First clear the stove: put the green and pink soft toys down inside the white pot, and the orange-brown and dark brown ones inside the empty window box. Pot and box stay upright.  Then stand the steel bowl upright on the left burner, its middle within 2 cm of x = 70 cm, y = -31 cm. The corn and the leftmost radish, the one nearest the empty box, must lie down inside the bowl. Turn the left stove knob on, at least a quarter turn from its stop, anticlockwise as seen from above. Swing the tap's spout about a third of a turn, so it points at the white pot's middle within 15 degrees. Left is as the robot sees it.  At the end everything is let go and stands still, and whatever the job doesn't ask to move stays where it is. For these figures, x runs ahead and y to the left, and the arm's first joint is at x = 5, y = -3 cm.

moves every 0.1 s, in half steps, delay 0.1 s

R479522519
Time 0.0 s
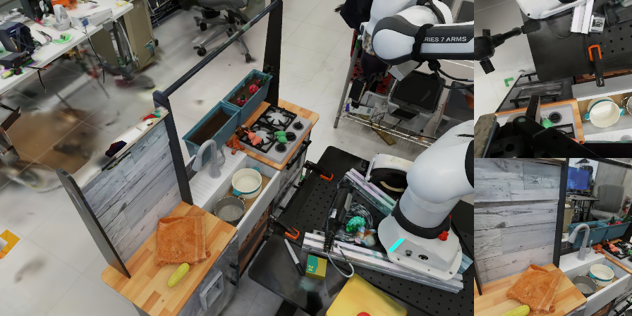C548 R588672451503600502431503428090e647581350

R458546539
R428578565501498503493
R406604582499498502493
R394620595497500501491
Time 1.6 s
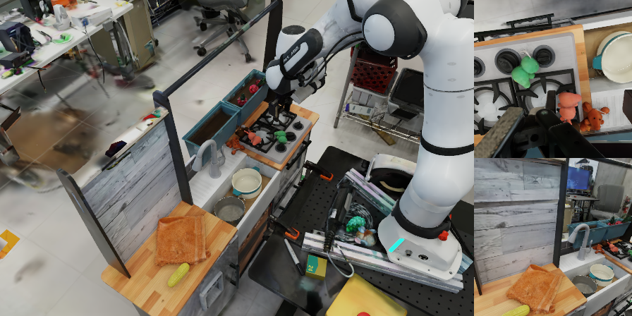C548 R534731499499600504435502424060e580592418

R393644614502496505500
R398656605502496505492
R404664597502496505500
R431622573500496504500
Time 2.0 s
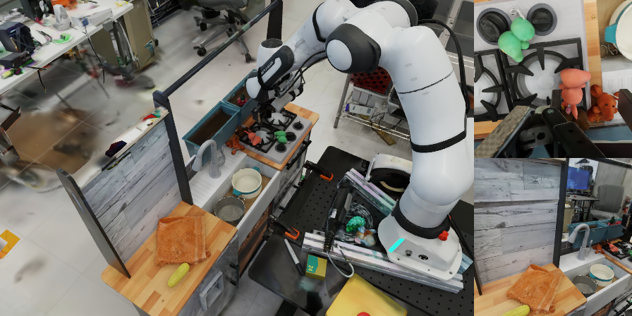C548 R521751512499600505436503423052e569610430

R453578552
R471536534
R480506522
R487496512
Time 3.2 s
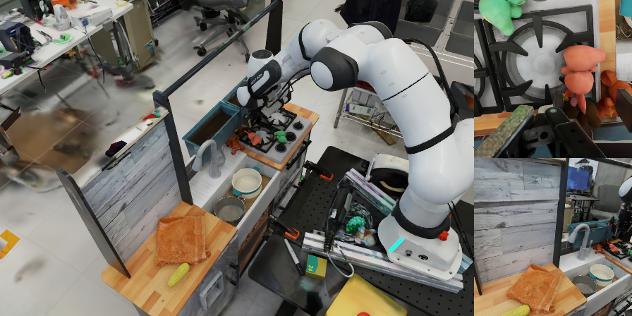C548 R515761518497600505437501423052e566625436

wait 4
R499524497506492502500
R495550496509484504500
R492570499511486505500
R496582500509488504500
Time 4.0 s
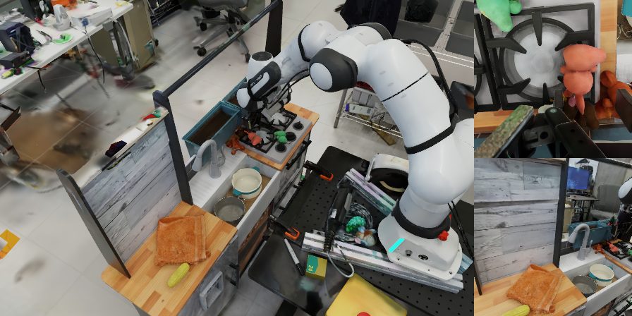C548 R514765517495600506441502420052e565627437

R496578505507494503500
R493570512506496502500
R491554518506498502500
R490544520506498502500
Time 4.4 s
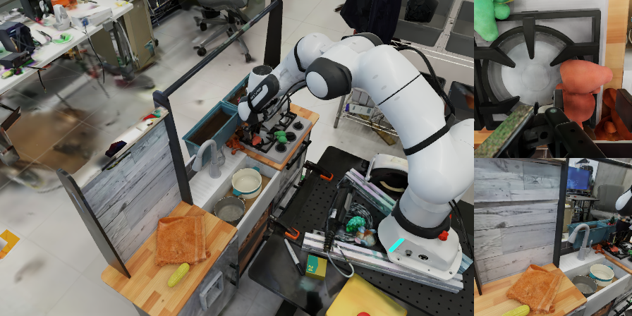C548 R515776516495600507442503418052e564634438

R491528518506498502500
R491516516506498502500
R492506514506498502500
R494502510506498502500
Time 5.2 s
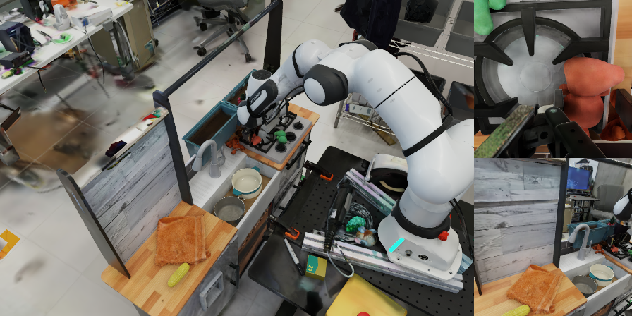C548 R514780518494599508443503418052e564638439

hold
hold
hold
hold
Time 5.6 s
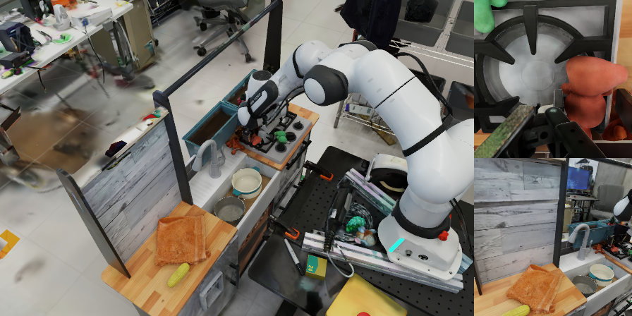C548 R514780519494599509443504418052e564639439

hold
hold
R501500498500502500460
R501500498500502500460
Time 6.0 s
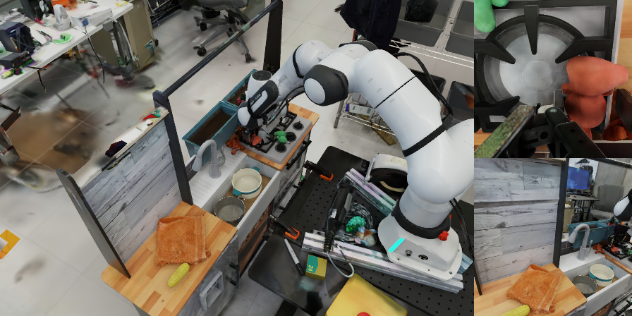C548 R514780519494599509444504417049e564639439

R501500498500502500460
R501500498500502500462
R501500498500502500471
R501500498500502500477
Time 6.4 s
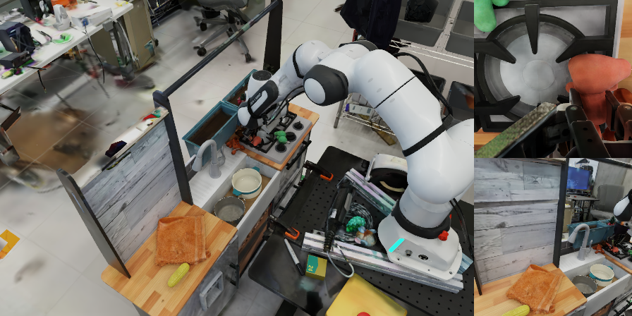C548 R514780519494599509443504418024e564639439

R501500498500502500477
R501500498500500500477
hold
hold
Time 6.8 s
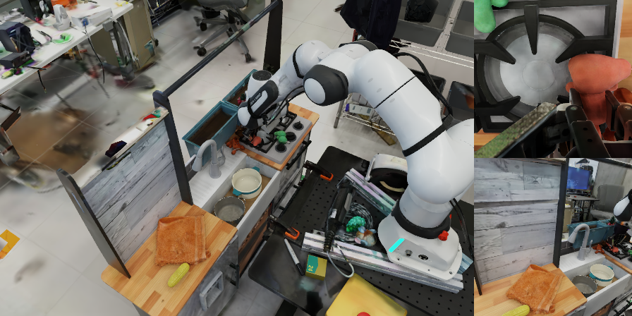C548 R514780519494599510443504418023e564637439

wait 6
R502466496
R502434496
R495400465497510501490
R491376433497518501490
R486400386497544501490
R484432351497566503490
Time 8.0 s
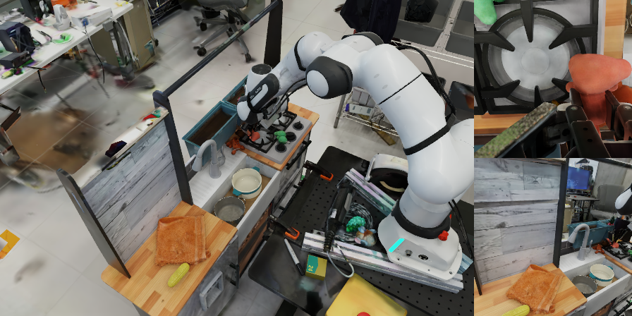C548 R510768515493599510437503422023e563629435

R487466332498584504490
R490486329500592504490
R496512347501584503490
R499528366501576503490
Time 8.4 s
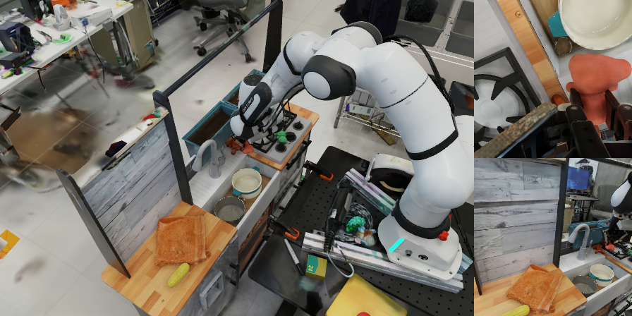C548 R505767489495599512411501454023e555620422

R505560414501552503490
R509586456501532503490
R512612496502518501490
R511630515502512501490
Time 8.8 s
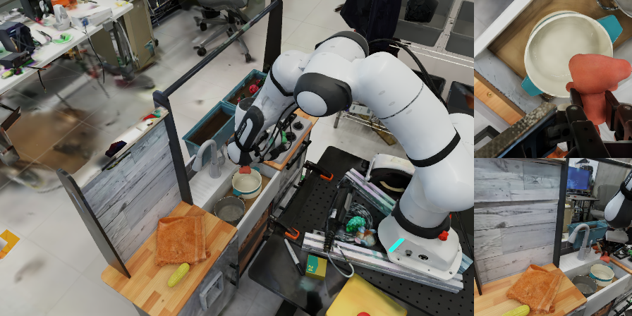C548 R505776476497599512404501471023e550622414

R497628523501508503490
R486620524502506505490
R479608524502506505490
R478598521500506504490
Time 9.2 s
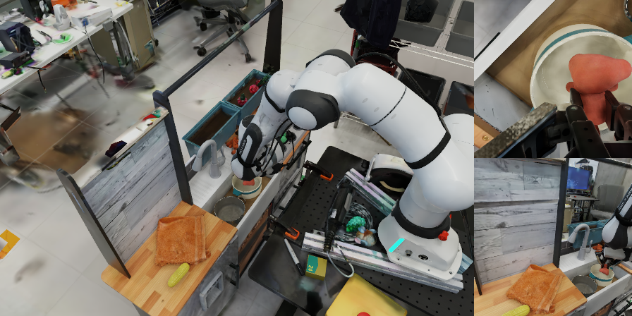C548 R509795476498599513404502473023e547637418

R476584521500506504490
R477570519500504504490
R479548519500504504490
R480528518500504504490
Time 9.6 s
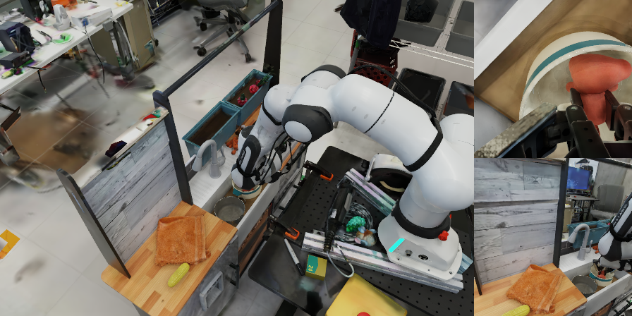C548 R508805476498599513404502473023e546647419

R482514517500504504490
R483506515500504504490
R486504514500504504517
R490504509499504502517
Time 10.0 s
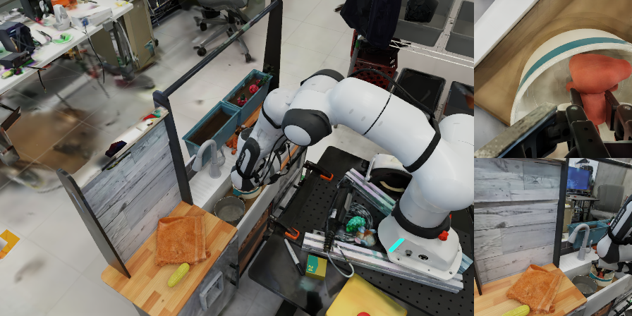C548 R507807477497599514403501474023e546650420

R496504505499502502517
R500504500498502499509
hold
hold
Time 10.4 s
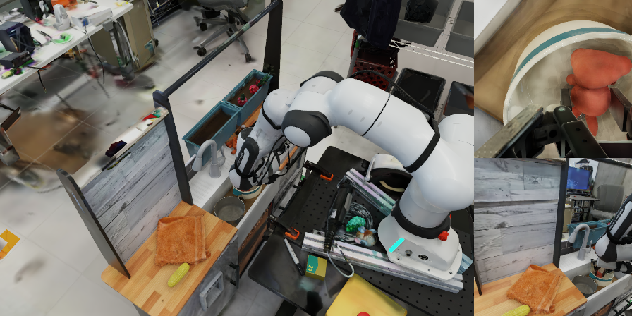C548 R506807478496599514403500476040e546651420

hold
hold
hold
hold
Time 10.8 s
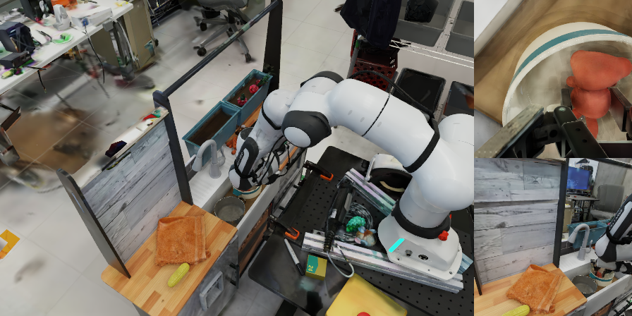C548 R506808478497599513403500476040e546652420

hold
R502496501
R502496501
R502496501
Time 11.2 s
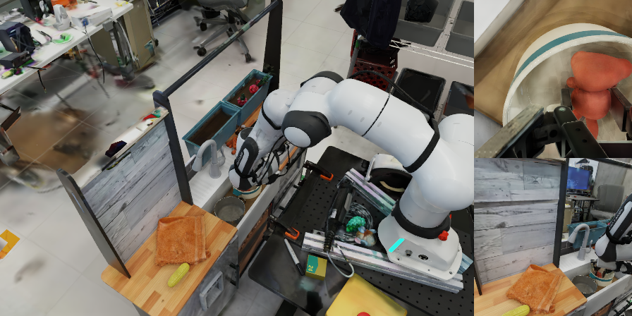C548 R506807478497599513403500476040e546651420

hold
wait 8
R503466497
R503434493
R506390492499502502500
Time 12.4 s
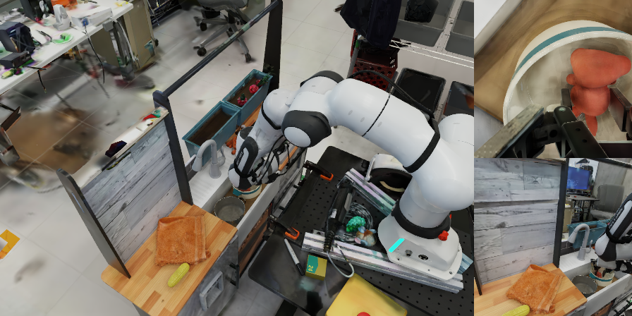C548 R506805479497599514403500476040e546648419

R507358488498504504500
R515332491496512509500
R519320495493520512500
R545328512491526516500
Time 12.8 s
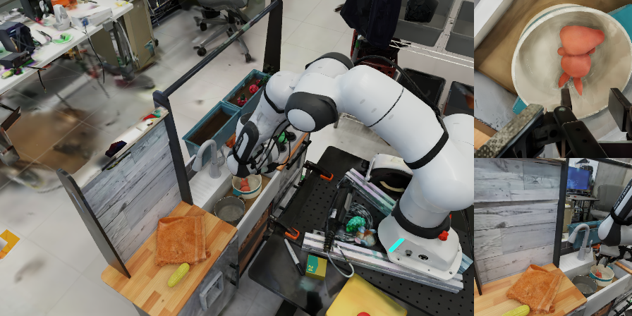C548 R504785480493599514402496481040e550632419

R568340530488528519500
R601382554487530521500
R621420574487528521500
R634458585489528521505
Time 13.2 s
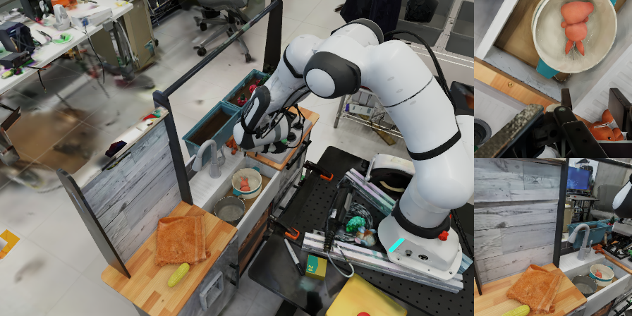C548 R515765488486598511401487497040e562615425

R635484592491528522505
R629498596493530523506
R622502602495530522500
R616502606497530523500
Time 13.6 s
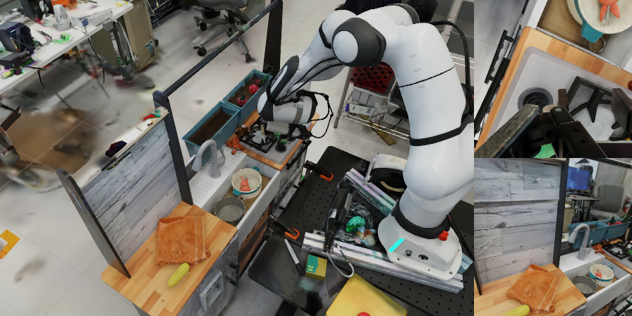C548 R538764502478597507404477514046e581611438

R613506609497530523500
R569508580499522517500
R529510555501514513500
R493510532501506507500
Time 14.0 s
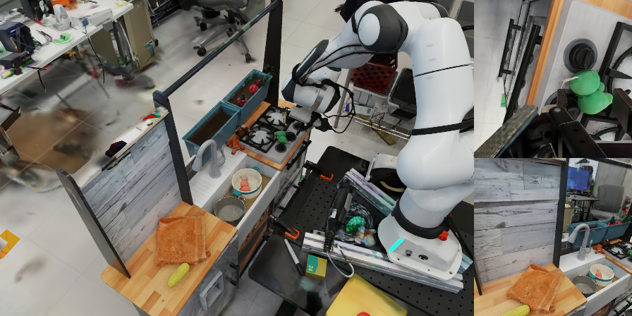C548 R554763513472596508408471525046e595611446

R475510518502502505500
R475508518
R483508519
R493508521
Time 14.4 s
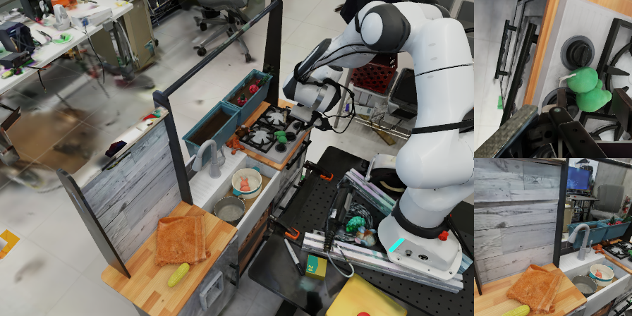C548 R552763514470595508409469526046e597613447

R501508518
R504506512
R506502507
R506500502
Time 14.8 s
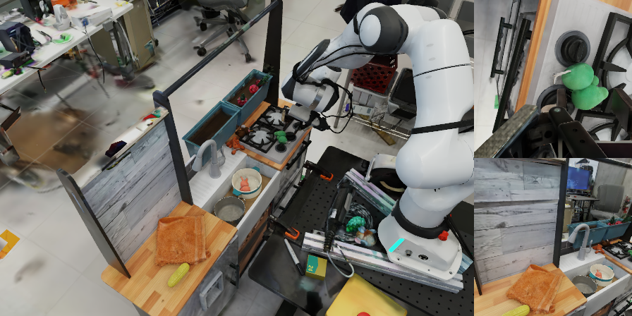C548 R551765516469595509409468526046e597614448

R504498500
R503496499
R501496498
R500498496
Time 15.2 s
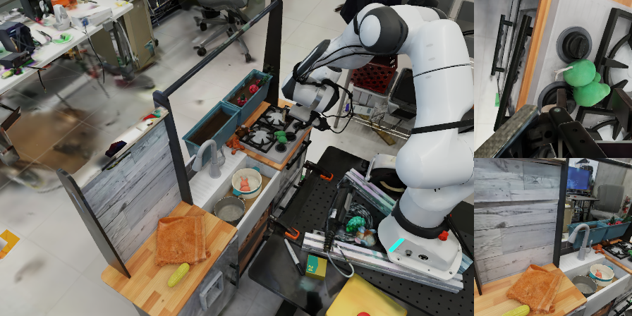C548 R551765516469595510409468527046e597615448

R500498496
R500498496
R502498496
R502498496
R502498496
R502498496
R502498496
R502498496
R502498496
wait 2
R500496500
R500496500
R493520501500502500500
R485546505500504500500
R478566506
R474584511
R471586518
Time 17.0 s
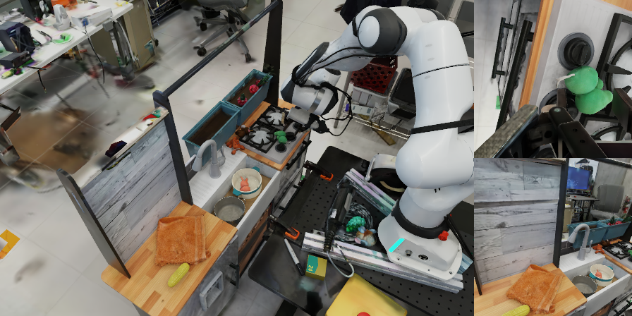C548 R550769514470595509409468527046e596618449

R470584525
R472574527
R474564526
R481548525
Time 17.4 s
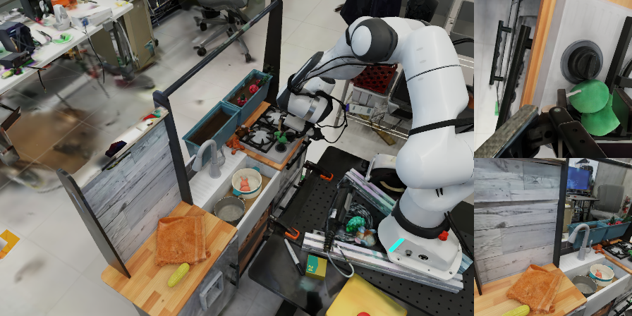C548 R548778515469595509409468528046e595625452

R486534523
R490526520
R491520518
R491520516
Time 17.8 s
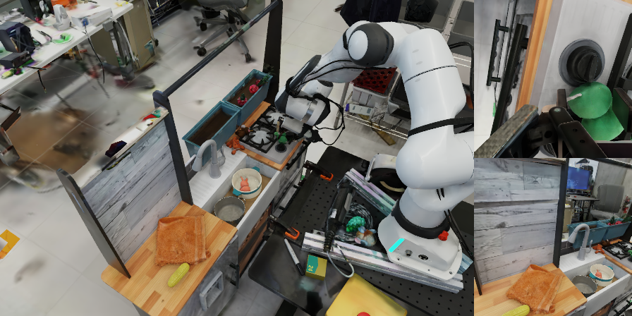C548 R547780516469595509410468528046e594628453

R492520514
R494520510
R499516508
R502510505
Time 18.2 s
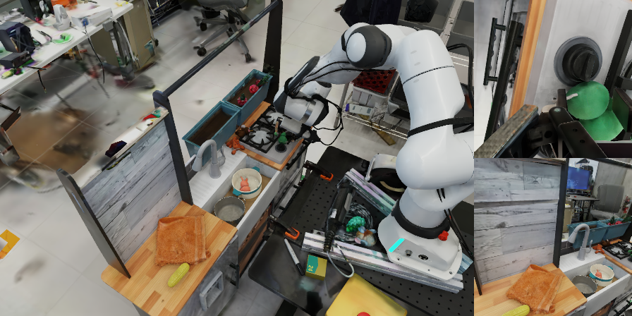C548 R545782517469595510410468528046e593630453

R503504503
R504498502
R502496501
R501494498
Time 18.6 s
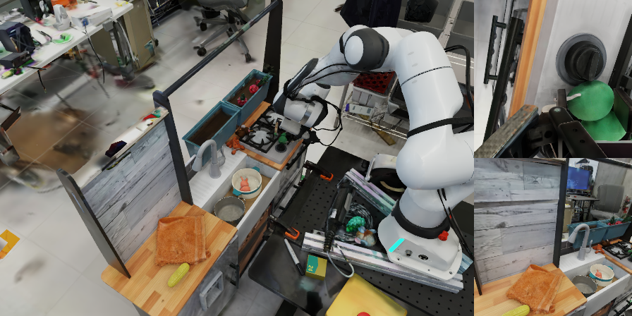C548 R546783518470595510410468528046e593631453

R502496496
R502496496
R502496496
R502496496
R502496496
R502496496
R502496496
R502496496
R502496496
R502496496
R502496496
R502496496
R502498496
hold
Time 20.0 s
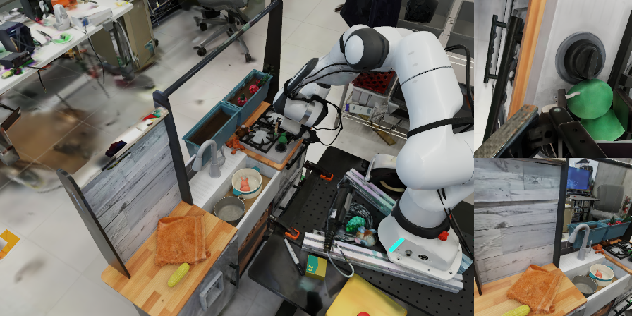C548 R546782518470595510409468528046e593631453

hold
hold
hold
R500500500502500501460
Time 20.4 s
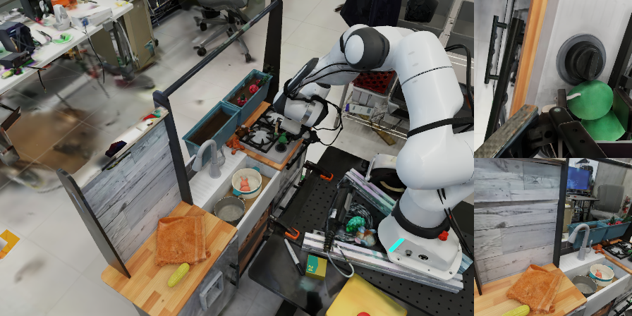C548 R546782517470595510409468528046e593630453

R500500500502500501460
R500500500502500501460
R499500502500500500467
R497500501499500502471
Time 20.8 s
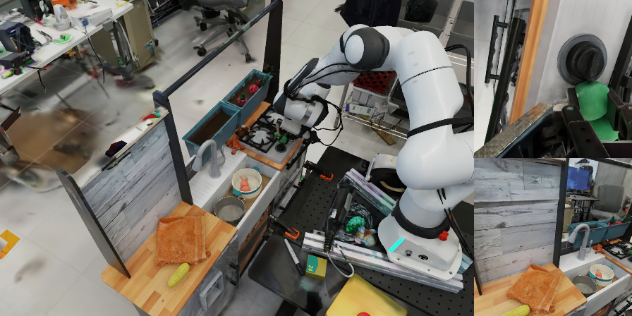C548 R546782517470595510409468528029e593630453

R497500501499500502471
R497500501499500502471
hold
hold
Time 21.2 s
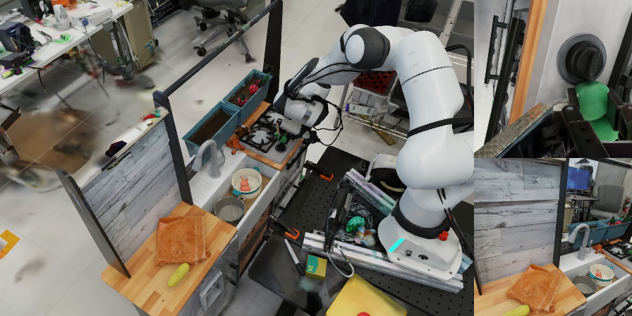C548 R546782517470595510410468528029e593630453

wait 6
R500466500
R498432499
R477400471499502497490
R458380439497506492490
R430408396492518482490
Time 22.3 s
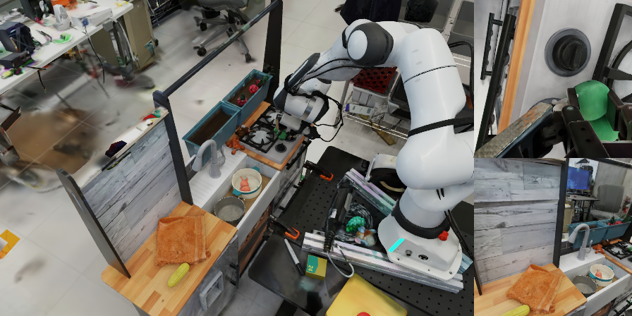C548 R543773517469594511410467528029e589624449

R413442365491526470490
R402472349491534464490
R397488350492536462490
R398496359494538463490
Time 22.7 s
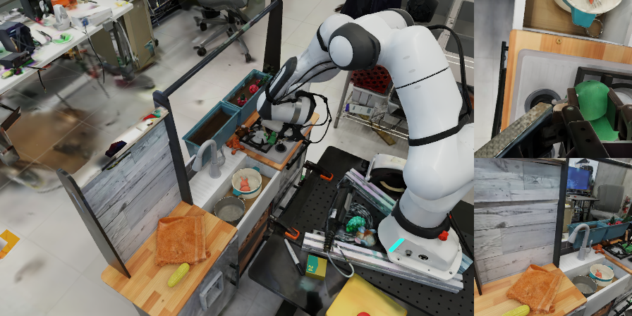C548 R528767496485599507410483540029e570615432

R404500370496540464490
R426530402499532471490
R440564430500522478490
R469604474503514486490
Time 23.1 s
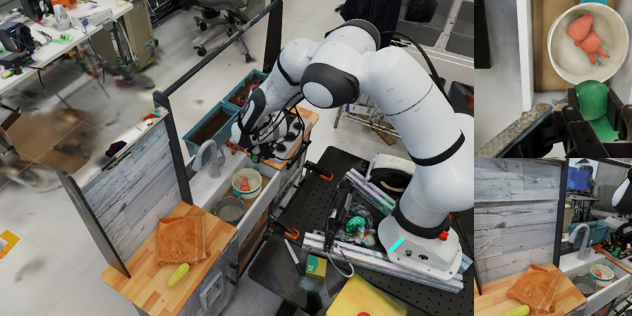C548 R514768476499600505415497552029e552615413

R489632511504508491490
R497636529504506495490
R489632532
R480620528506502502490
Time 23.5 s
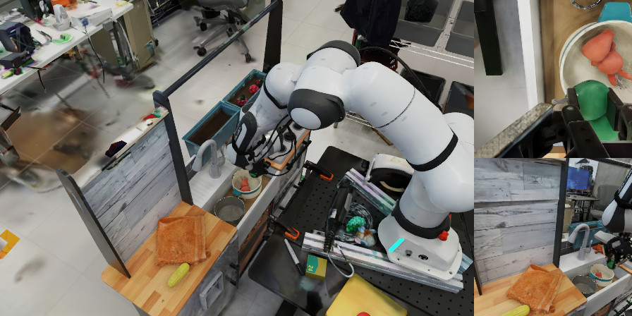C548 R515786472506600504417503556029e546629411

R471608523505502504490
R468590519505502504490
R469578518504502506490
R472554516507502505490
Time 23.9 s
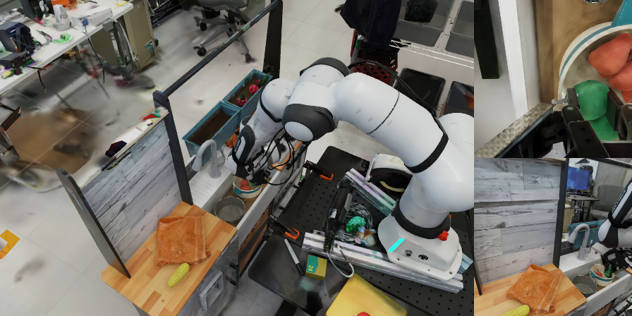C548 R515799473506600503417503555029e544641414

R476534516505502504490
R479520515505502504490
R478512512505502504490
R480508511505504504514
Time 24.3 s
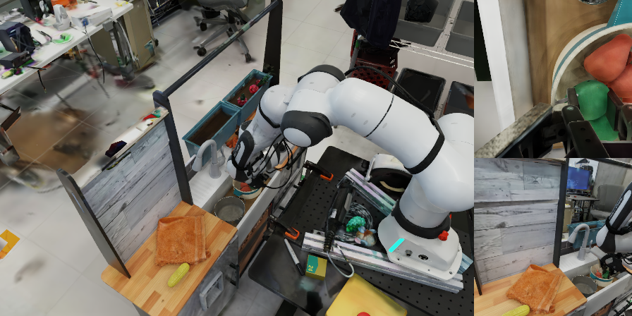C548 R514802474506600504417503555029e544645415

R481508509505504504512
R486508507503502503512
R490508504501500503506
R495506502
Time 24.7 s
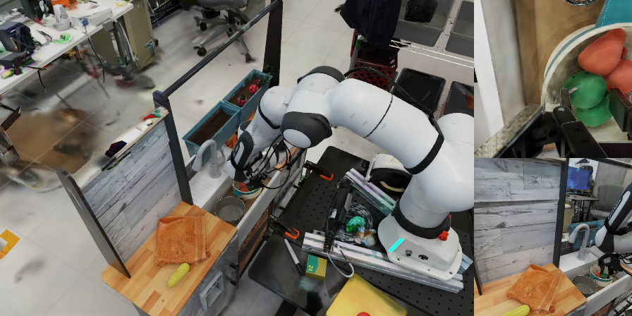C548 R512803475504600505417501556041e544646415

hold
hold
hold
hold
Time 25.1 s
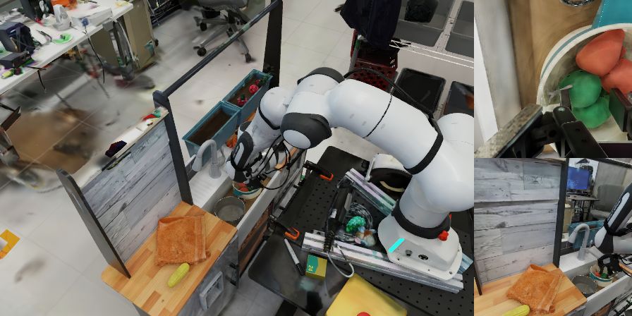C548 R512804475504600505417500556041e544646416

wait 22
R501464498
R501430498
R500386500506486500500
R504354500512470498500
R510336502519446497507
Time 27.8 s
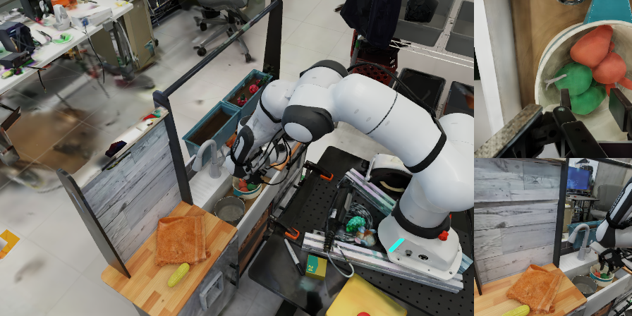C548 R510793477502600508414498551041e546637414

R516330502525428497507
R519344527528418496509
R523358555529414497500
R520396595529414497507
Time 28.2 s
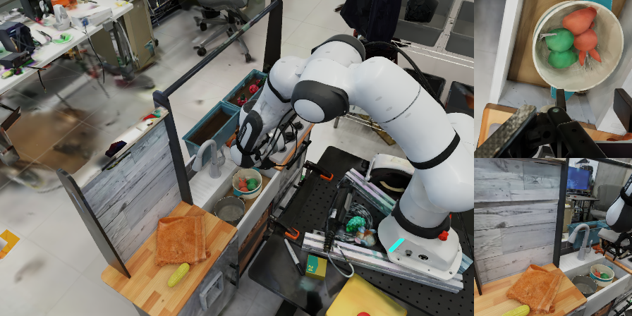C548 R510770481497598521401494513051e550620413

R513430626529412499500
R506468649529412499507
R497494659530412501500
R485510667530412501508
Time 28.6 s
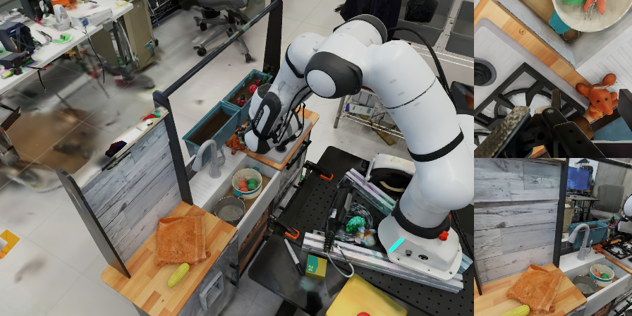C548 R513760499486594530406497466059e561615424

R475520671532412502500
R474526628523440503500
R477530583516468504500
R472530541507486503500
